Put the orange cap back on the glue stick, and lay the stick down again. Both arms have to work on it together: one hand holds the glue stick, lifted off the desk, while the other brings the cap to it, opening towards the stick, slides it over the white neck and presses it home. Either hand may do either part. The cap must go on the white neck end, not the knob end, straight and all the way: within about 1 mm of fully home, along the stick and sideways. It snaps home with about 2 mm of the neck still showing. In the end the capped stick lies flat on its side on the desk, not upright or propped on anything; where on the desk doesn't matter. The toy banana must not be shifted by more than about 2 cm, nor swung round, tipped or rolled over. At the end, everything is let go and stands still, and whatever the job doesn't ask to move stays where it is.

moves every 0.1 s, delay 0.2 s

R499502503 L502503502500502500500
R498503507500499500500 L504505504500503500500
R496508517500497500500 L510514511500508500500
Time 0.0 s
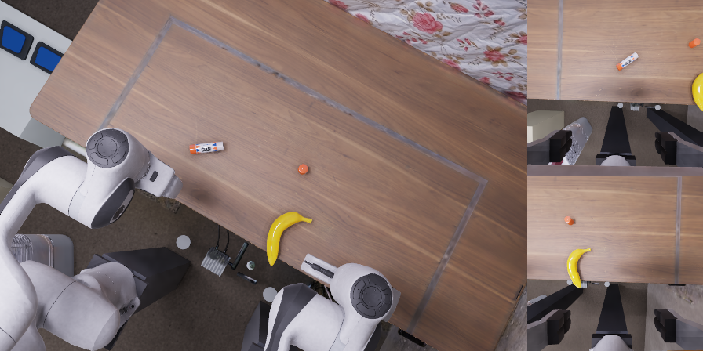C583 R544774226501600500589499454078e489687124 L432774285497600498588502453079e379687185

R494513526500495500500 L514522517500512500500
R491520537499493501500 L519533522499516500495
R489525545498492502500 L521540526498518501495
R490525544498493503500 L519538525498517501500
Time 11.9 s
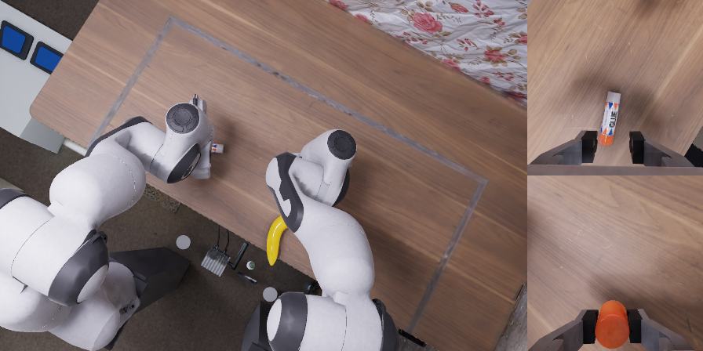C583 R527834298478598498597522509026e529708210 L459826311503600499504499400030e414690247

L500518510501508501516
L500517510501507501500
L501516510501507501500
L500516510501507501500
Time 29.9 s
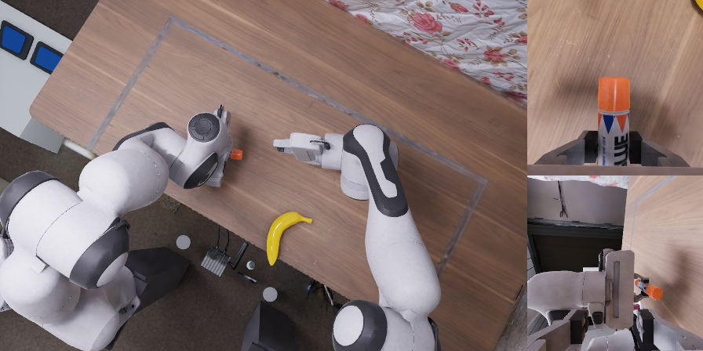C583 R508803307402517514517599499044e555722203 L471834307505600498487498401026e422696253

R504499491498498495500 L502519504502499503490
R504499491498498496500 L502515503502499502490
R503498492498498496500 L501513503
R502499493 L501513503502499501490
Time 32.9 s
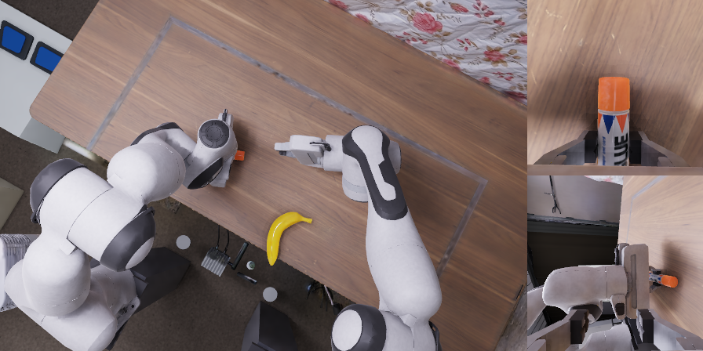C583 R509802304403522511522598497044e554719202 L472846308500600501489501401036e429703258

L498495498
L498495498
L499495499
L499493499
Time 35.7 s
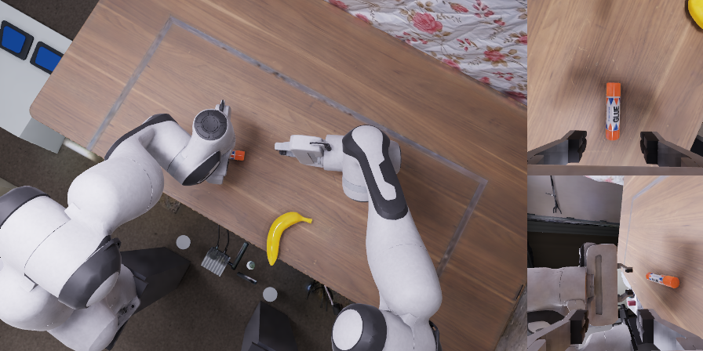C583 R509803304403522511521598497044e554720202 L472824308499600500489500401051e419691245

hold
hold
hold
hold
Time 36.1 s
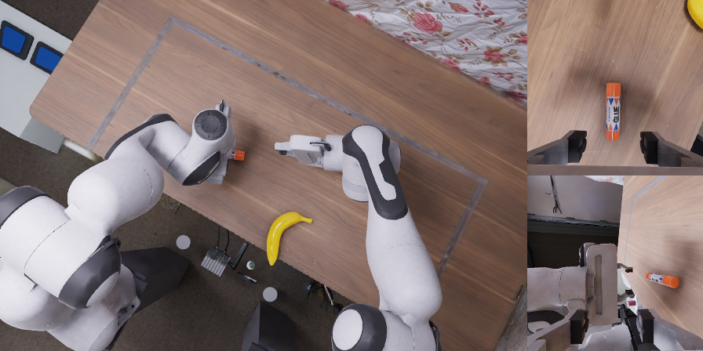C583 R509803304403522511521598497044e554720202 L472824308500600500488500401051e419691245

hold
hold
hold
hold
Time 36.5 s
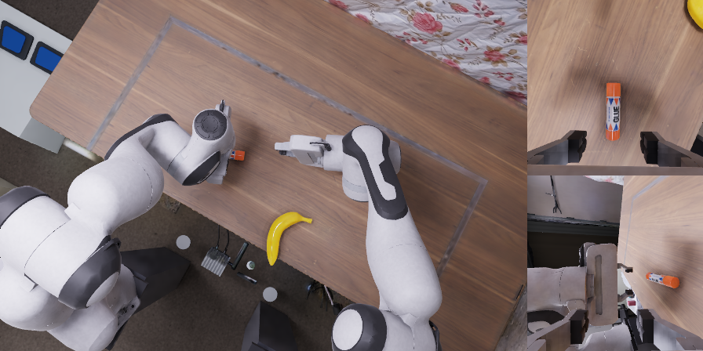C583 R509803304403522511521598497044e554720202 L472824308500600500488500401051e419691245

hold
hold
hold
hold
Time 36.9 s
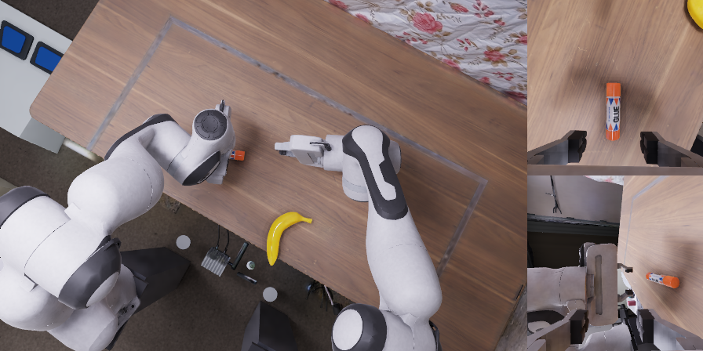C583 R509803304403522511521598497044e554720202 L472824308500600500488500401051e419691245

done
